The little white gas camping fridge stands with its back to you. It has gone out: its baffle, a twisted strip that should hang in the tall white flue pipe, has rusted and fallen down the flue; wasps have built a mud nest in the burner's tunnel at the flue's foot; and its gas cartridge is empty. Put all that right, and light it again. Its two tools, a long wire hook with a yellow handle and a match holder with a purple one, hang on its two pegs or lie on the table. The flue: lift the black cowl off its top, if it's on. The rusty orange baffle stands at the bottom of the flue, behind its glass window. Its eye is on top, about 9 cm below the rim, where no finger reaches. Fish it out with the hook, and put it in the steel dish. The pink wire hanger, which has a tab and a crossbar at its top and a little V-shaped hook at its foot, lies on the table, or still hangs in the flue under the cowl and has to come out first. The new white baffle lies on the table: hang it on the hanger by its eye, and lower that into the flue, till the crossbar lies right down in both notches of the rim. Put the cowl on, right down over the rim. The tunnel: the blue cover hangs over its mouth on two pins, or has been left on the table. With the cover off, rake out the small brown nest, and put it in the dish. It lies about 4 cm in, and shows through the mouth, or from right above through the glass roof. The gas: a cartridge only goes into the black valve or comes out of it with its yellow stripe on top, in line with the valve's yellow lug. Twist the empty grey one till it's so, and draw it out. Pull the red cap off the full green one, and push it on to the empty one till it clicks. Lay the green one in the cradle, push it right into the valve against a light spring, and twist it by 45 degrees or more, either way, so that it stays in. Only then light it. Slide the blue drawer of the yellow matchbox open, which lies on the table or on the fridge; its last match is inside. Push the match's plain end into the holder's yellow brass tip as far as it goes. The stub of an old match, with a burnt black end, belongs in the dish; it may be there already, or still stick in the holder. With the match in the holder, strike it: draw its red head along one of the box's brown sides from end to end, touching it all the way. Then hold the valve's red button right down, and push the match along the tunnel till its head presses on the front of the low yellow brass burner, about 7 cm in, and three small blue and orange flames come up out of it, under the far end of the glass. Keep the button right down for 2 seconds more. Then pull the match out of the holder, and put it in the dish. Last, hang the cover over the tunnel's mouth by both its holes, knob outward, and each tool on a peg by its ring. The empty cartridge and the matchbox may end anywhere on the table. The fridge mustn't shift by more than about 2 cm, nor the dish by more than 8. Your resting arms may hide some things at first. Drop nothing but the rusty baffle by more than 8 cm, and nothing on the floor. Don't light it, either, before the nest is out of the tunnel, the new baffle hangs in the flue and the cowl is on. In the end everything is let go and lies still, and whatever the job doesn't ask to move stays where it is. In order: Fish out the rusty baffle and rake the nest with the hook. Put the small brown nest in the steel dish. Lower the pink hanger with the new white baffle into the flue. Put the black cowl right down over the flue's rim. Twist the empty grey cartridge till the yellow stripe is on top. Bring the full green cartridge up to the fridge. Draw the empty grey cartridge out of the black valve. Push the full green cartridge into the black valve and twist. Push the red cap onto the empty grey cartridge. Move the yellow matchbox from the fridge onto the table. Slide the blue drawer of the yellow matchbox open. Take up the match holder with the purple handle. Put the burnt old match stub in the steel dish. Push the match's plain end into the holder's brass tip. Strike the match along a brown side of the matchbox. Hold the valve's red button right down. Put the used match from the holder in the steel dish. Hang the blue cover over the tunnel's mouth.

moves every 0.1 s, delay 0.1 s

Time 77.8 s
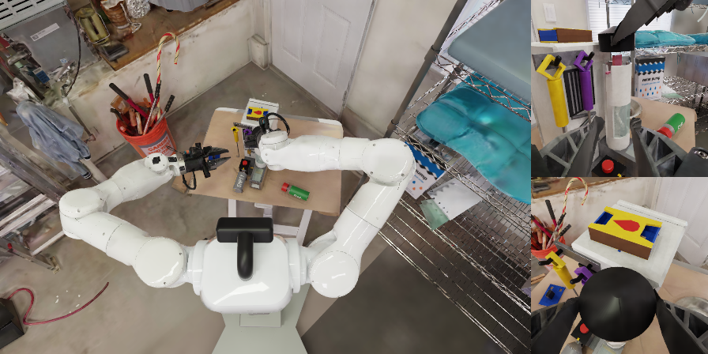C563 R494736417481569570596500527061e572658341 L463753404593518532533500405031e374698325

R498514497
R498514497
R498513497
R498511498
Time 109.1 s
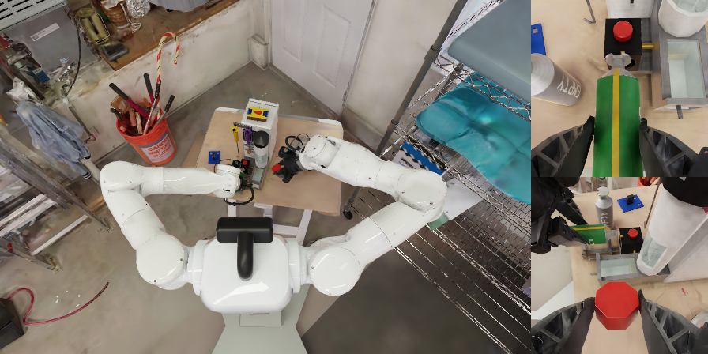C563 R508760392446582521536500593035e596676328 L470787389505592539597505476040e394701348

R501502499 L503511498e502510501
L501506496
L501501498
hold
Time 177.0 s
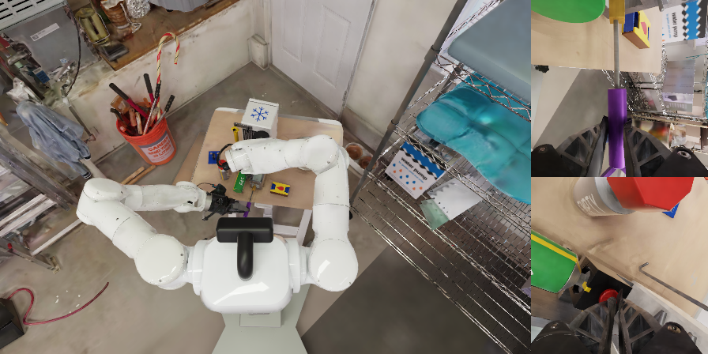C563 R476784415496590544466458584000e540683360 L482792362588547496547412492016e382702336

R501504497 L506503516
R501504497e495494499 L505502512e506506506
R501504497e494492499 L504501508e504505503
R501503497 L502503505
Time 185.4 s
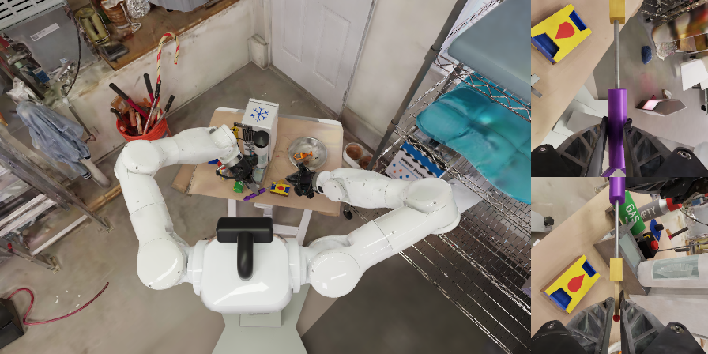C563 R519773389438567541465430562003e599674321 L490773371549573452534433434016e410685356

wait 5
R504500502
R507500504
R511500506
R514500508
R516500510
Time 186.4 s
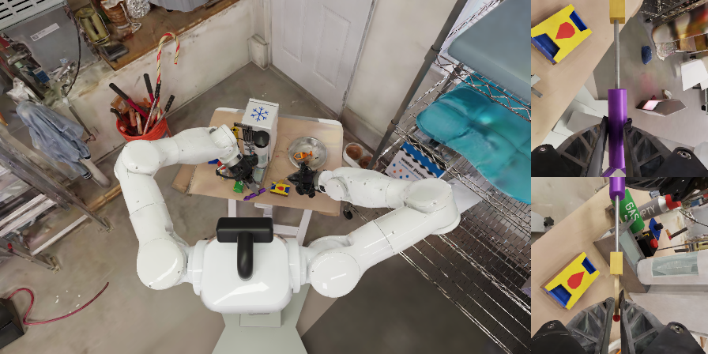C563 R520773390437566541466429562003e599674320 L490773371550573452534433434016e410685356

R517500510
R512500507
R506501503
R502501500
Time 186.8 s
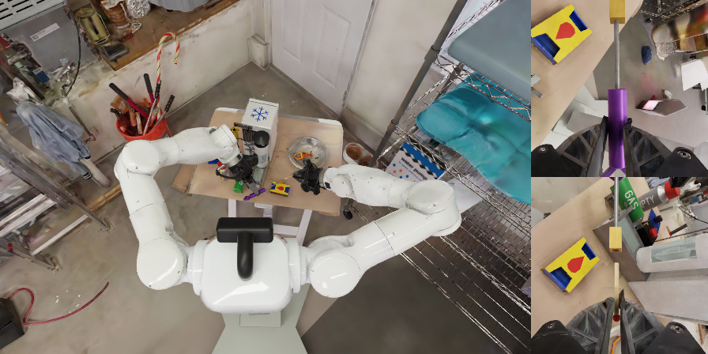C563 R525773393438566541466429562003e600674320 L490773371550573452534433434016e410685356

R502501500
R502500500
R502500500
R502501500
R502501500
R502501500
R502501500
R502501500
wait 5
R503502510500502499499 L497497503506502497490
R506504519499505499499 L494495506511505493490
R511510537498509497499 L486488513522511486490
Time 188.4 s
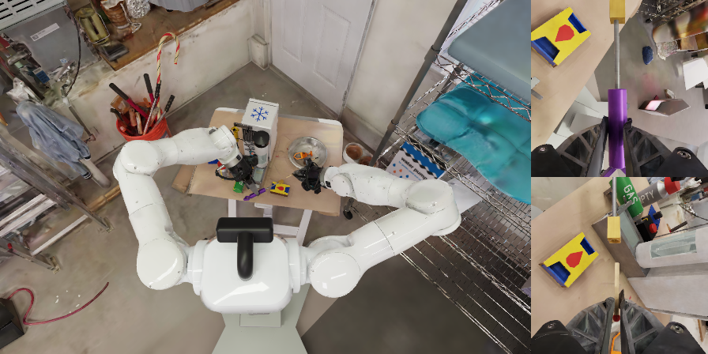C563 R526773396439567543467430563003e599674321 L490773372550574455530436429016e408684355

R516516549497512495499 L480482518531515481490
R517520554497513494499 L476478520535515481490
R516521552496513495499e480515532 L475478521536515483490
R515521553496513495499e479519531 L475478521538515486490
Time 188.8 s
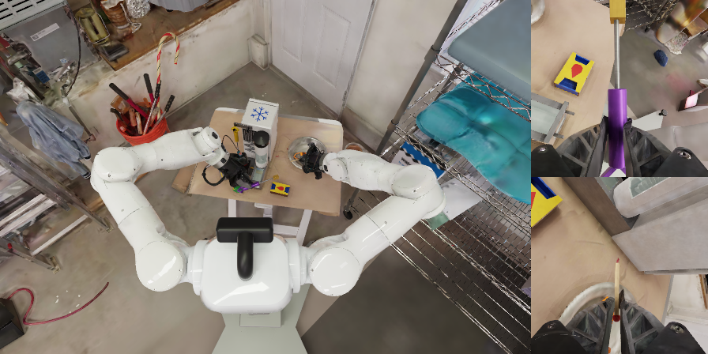C563 R534777417451571551475433570003e592675332 L483767378561575475498470405016e395682347

R517523552496514495499 L475478521539515487490
R514526545497512495499 L476477521540515490490e463511460
R509525539498509496499 L475479522541513493490e466516459
R503530522498505498499 L475480519541512495490
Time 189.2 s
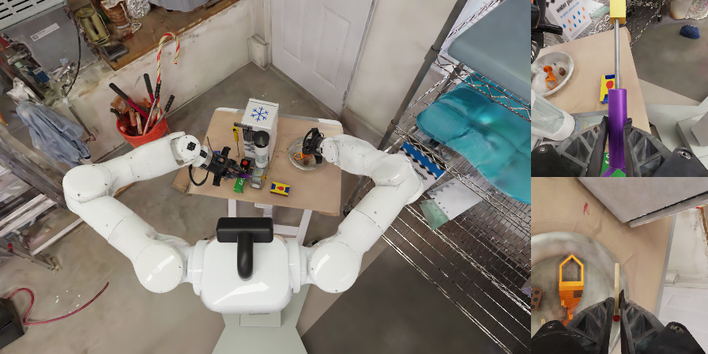C563 R542783438466575556485436576003e584682343 L475760387570571501472529408016e381683333

R499533509498502499499 L475481518541511498490
R497530499 L483481520542510501490
R497522498e497517503 L490485519542509504490
R496511499e500511500 L501490517542509507490
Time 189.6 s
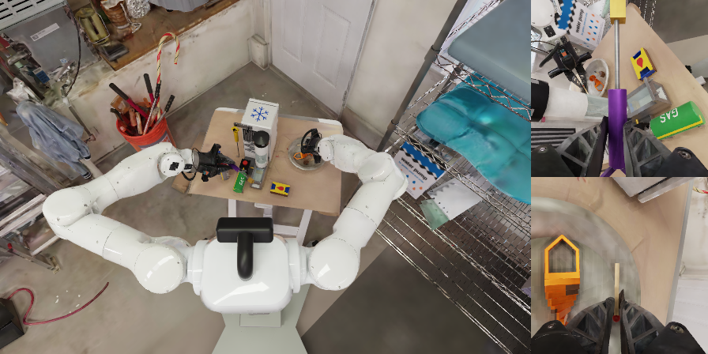C563 R543793442469577556486438577003e579689348 L468753395573561529458575448016e372689320

R500507498 L508494516541508509490
R501503498500501500514 L512498514540507513490e500513502
R500501499500501500514 L513499513539506516490e502512508
R498501499500500500510 L513506509536504518490
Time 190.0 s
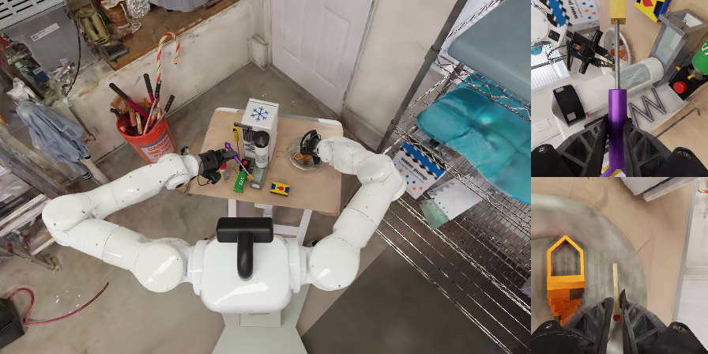C563 R543795442469577556487438577009e579691348 L470748404569545557442581505016e371692319

R498501500 L515504510536502521490
R498490499 L517500511535501524490
R499479498 L519499511534500526490
R502461497 L520498512533498527490
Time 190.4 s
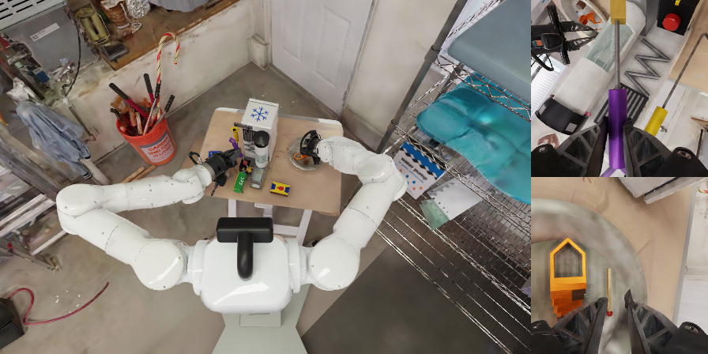C563 R542793441469577556486438578015e580689347 L473748411556529578420546540016e376693328

R505451495 L522499511531497527490e538501548
R506451494 L521499506521498520490e532505536
R506457494 L516504501512498513490
R504475496e513493486 L509502500506499507490
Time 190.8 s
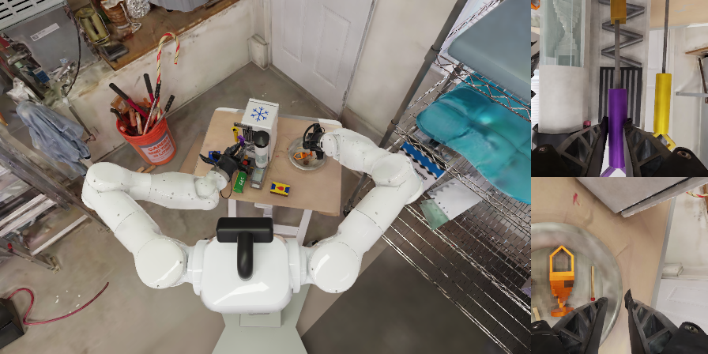C563 R544778438469577555486439578015e585680342 L477747416543513589410501543016e388693343

R501489500e508501493 L506502499
L502500499
R500504497
R499502499
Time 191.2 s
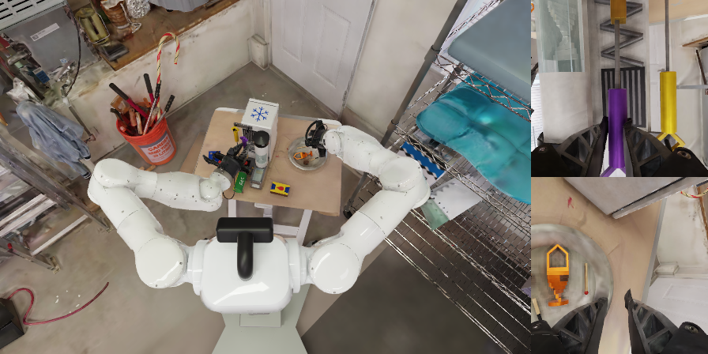C563 R545773438469576557486438577015e588679338 L479748415542512590410496543016e391693345

R499502499
hold
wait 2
L502499506500499499490
L504498511499497499490
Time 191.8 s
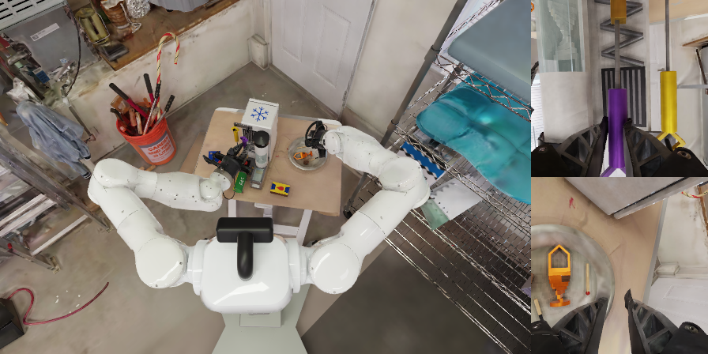C563 R545773438469577556487438577015e588679338 L479748416542512590410496543016e391693346

L505500515
L505503516
L504506516497501501490
L504508515493500502490
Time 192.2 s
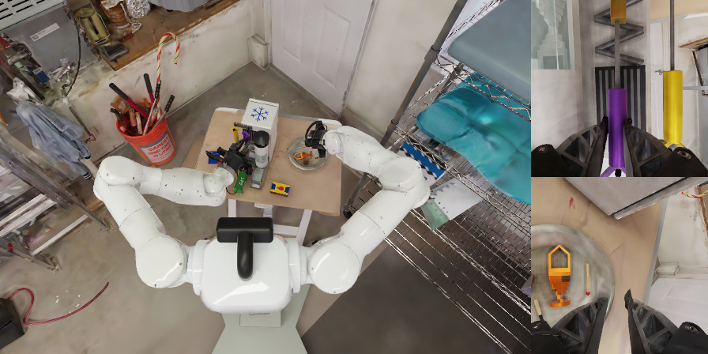C563 R544773438469577556487438577015e588679338 L481748421540513591409497541016e394693348

L503506511494500502490
L502504507497500501490
L501502504
L501499502
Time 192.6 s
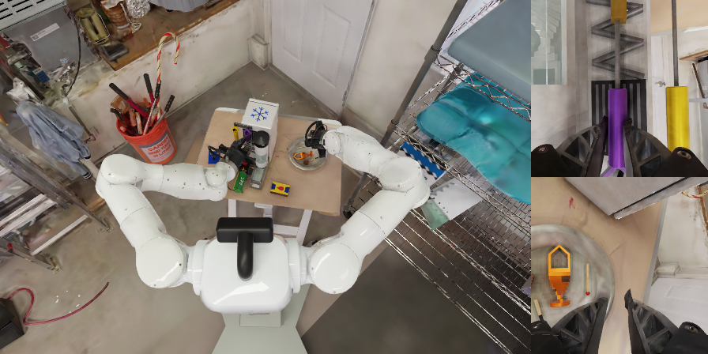C563 R544773438469577556487438577015e588679338 L482751425540520589409498541016e395692349

L500499500500500500514
L500499500500500500511
L500499500500500499509
hold
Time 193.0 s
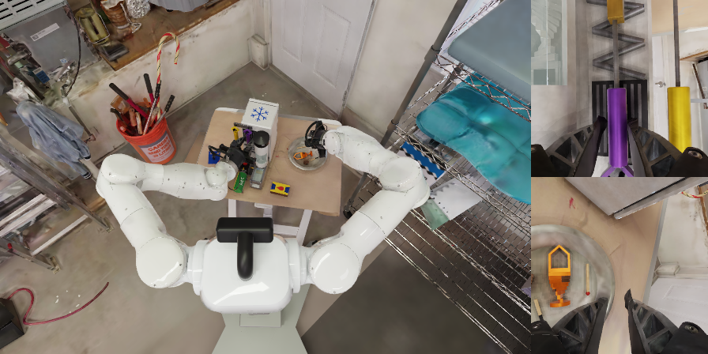C563 R544773438469577556487438577015e588679338 L482751425540521589409498541025e395692349

hold
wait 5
L495498490
L491496480
L481496477494498494500
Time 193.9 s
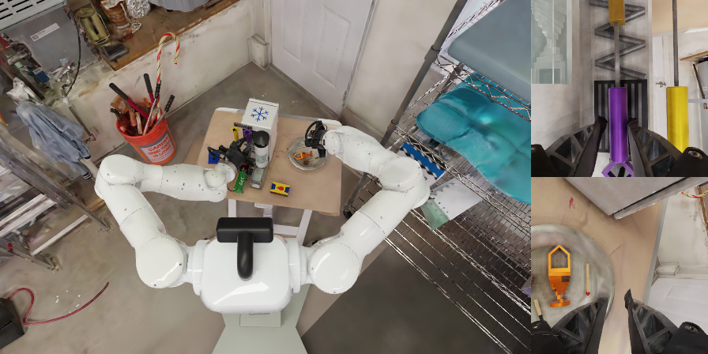C563 R544773438469577556487438577015e588679338 L481751422540521589409499541025e393693347

L474497480489495488500
L459506495482490474500
L450514508476487462500
L441521513473484459500
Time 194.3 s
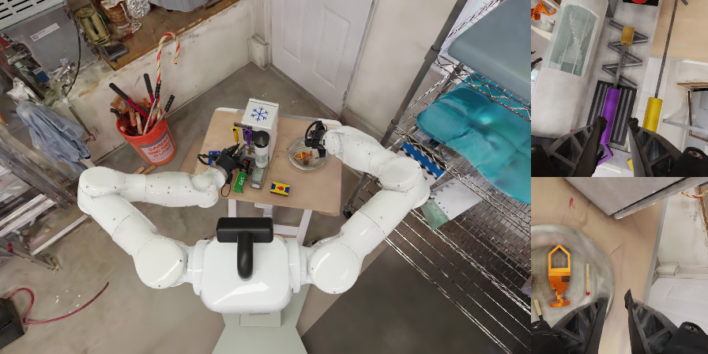C563 R544773438469577556487438577015e588679338 L472752416542528586411532533025e383694337

L442523511472483459500
L449523506470483461500
L454522503468484462500
L461518501468483463500e490509474
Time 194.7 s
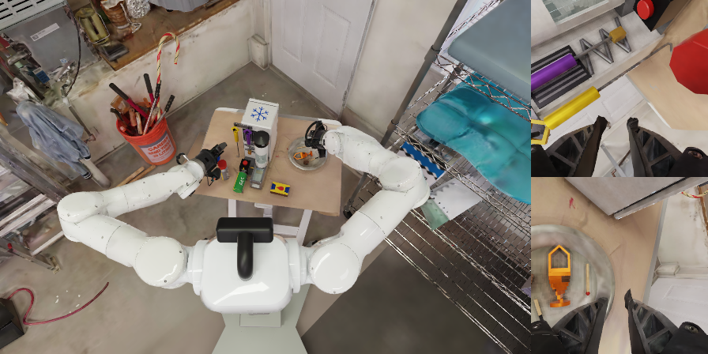C563 R544773438469577556487438577015e588679338 L454759420544540580444582490025e373700322

L464516500467481465500e493507480
L470523494465479467500
L474518497466477470500
L487513500468474473500
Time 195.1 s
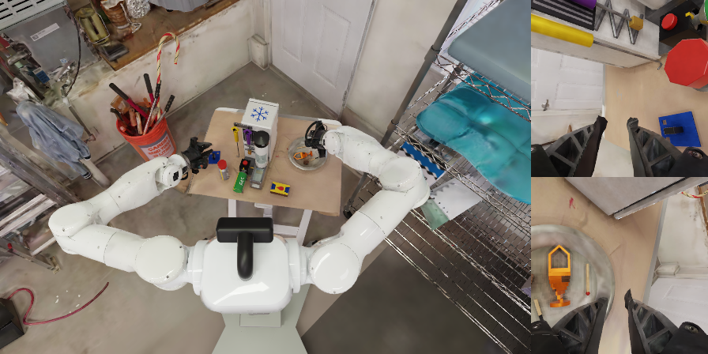C563 R544773438469577556487438577015e588679338 L441765420547554570498580439025e370702316

L495512502468471475500
L505514502469470477500
L505515505470467479500
L506517508472465483500
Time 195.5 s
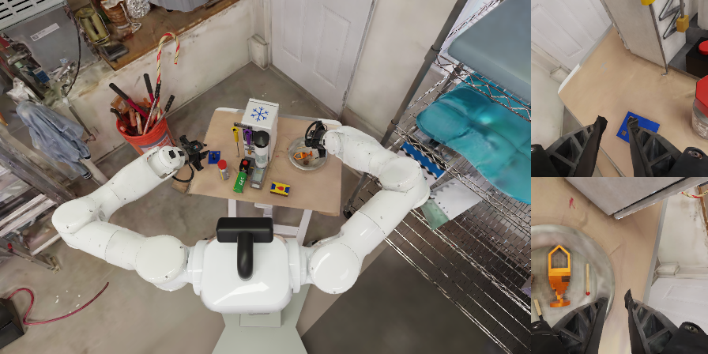C563 R544773438469577556487438577015e588679338 L437770422538570561555536424025e372702320

L504520509471464486500
L507523508471464489500e525518537
L508525509471464493500e532518542
L514533504469467497500
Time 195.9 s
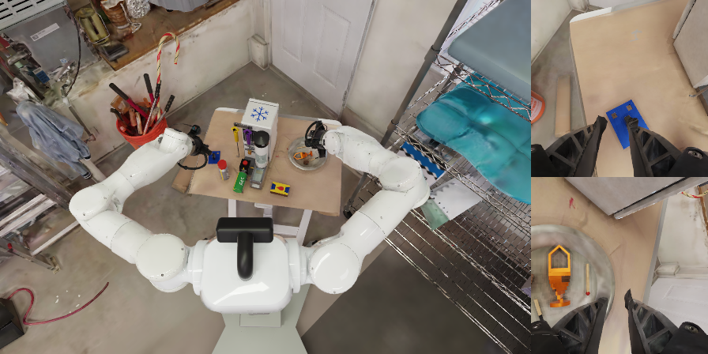C563 R544773438469577556487438577015e588679338 L435776426522586546592498461025e380706332

L516529507470467501500
L521520509475478507500
L524515508479490511500e567495548
L523503508490499506500
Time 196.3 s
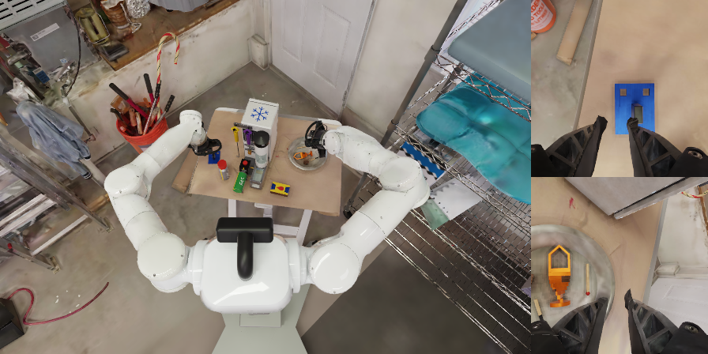C563 R544773438469577556487438577015e588679338 L435789427502599513600497503025e397709349

L518495508
L507496503
L502499501
L502499501
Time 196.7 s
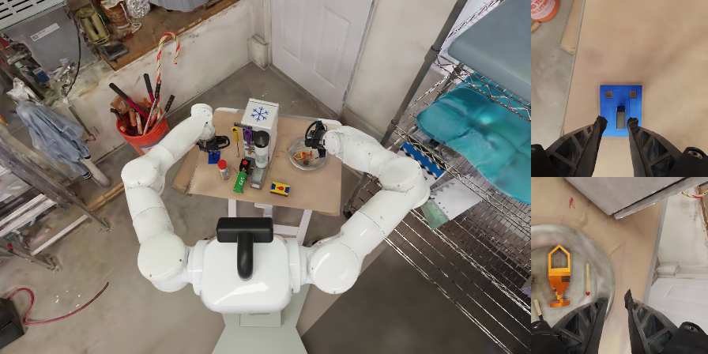C563 R544773438469577556487438577015e588679338 L440789428499600508600501503025e406708355

L502499501
L502499501
L502499501
L502499501
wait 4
L499508500
L499516500501500500500
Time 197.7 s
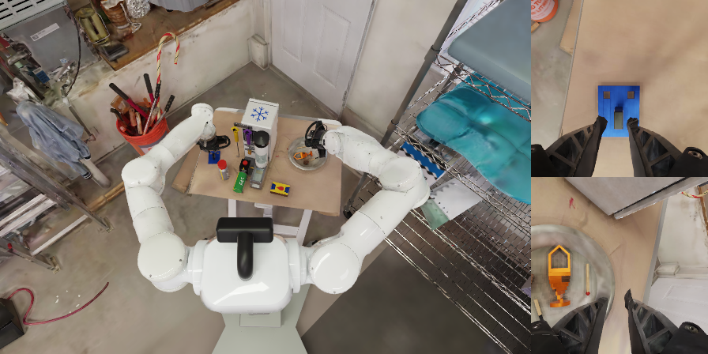C563 R544773438469577556487438577015e588679338 L440789429499600509600500503025e406708355

L499523498
L500525497500500500500
L500521498
L500516497
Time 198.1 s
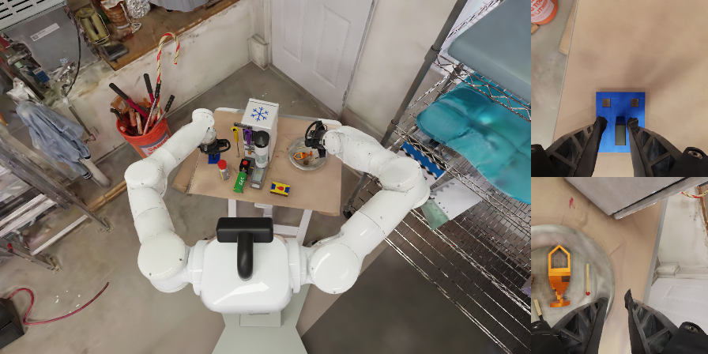C563 R544773438469577556487438577015e588679338 L440796429499599511600500503025e407711355

L500509498500500500474e502497502
L501504498500500500474e501495502
L501497502500500500487
L500498501500500500491
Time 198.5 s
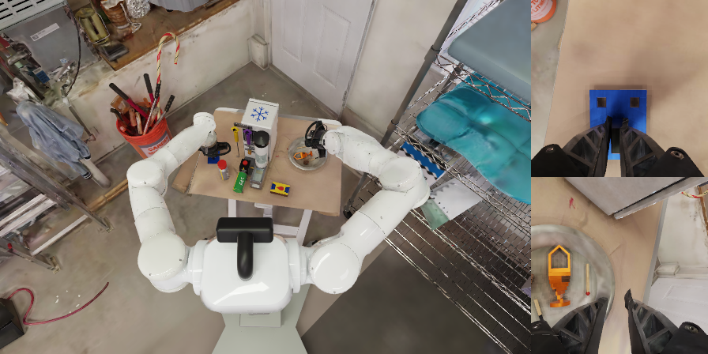C563 R544773438469577556487438577015e588679338 L440799429499599511600500503010e408711355

L500499500500500500491
L500500499500500500491
hold
hold
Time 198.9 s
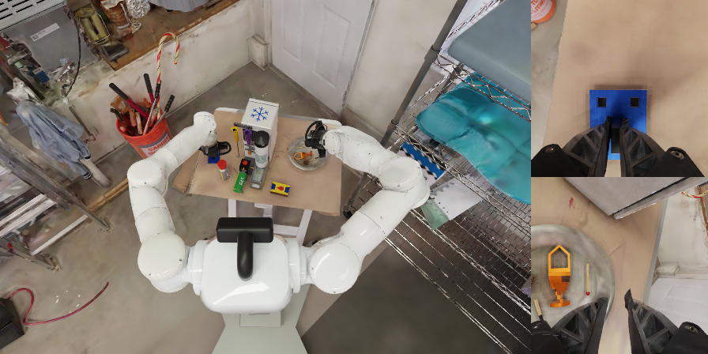C563 R544773438469577556487438577015e588679338 L440799429499599511600500502010e408711355

hold
hold
hold
hold
hold
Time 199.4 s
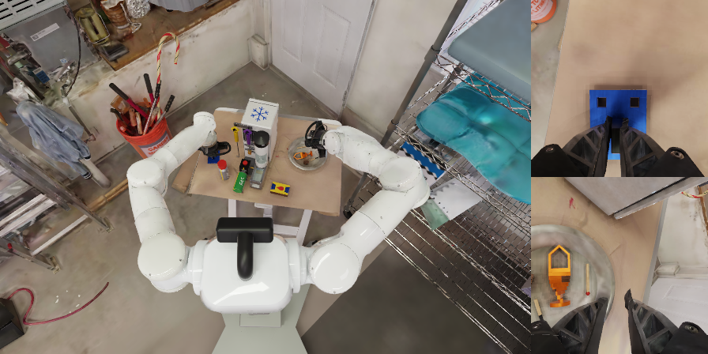C563 R544773438469577556487438577015e588679338 L440799429499599511600500503010e407711355

hold
L500489499
L500479497
L503462499513501495491
L504452499526501490491
L497442491536503488491
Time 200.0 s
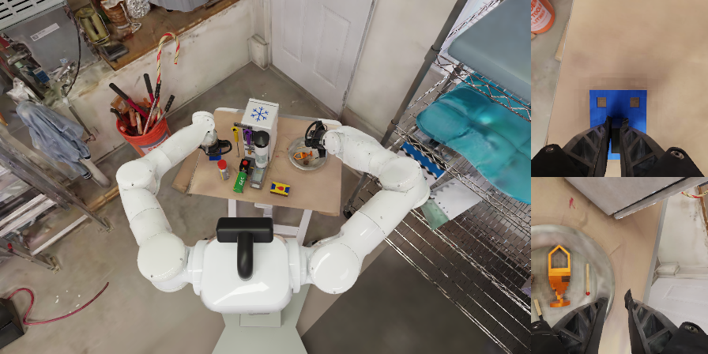C563 R544773438469577556487438577015e588679338 L444789428505597523600495501010e399708350

L492439486541503489491
L498443479541504491491
L503452475539504493491
L519470467533505495491
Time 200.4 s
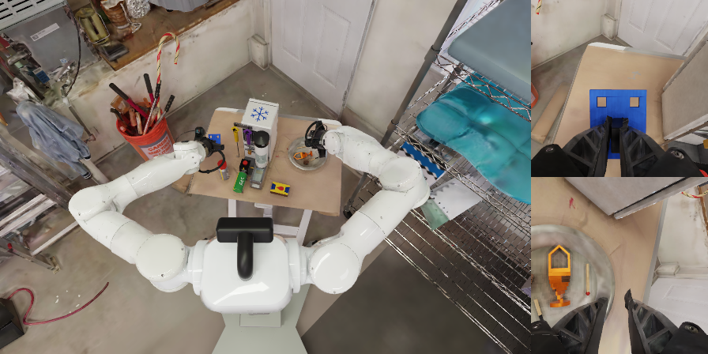C563 R544773438469577556487438577015e588679338 L447763425521565573598482487010e377706328

L530484462528506496491
L542495455521506497491
L546501451516505498491
L551509450510505498491
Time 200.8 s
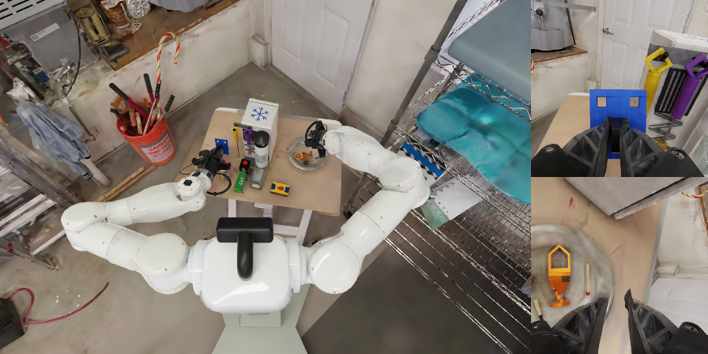C563 R544773438469577556487438577015e588679338 L458754411529530591596485475010e373710320

L551517450505505498491e517535515
L548530452503504498491e523543515
L545547450500503498491
L540553455502503499491
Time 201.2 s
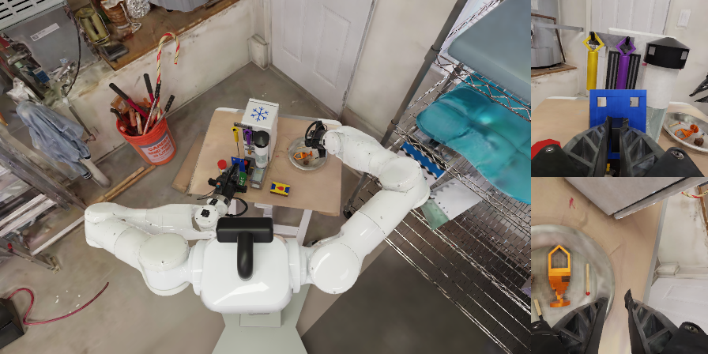C563 R544773438469577556487438577015e588679338 L474760393531519593595487471010e380722325

L537551460506503499491
L527550473508503500491
L520547483509503501491e526540485
L510538494511502504491e519532482
